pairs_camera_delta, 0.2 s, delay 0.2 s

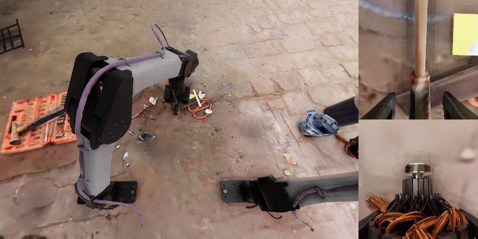R 702 117 510, 7 22 97, 19 95 -22, 73. L -9 -75 599, -1 38 92, 100 9 -3, 45. Camera 554, 0 -38 -92

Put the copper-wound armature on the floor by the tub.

R: position x=-1 y=+6 z=+10 rotation rx=-0.6 ry=-0.7 rz=+0.3 grip=+16 | L: position x=+0 y=+0 z=+0 rotation rx=+0.2 ry=+0.1 rz=+0.0 grip=-45
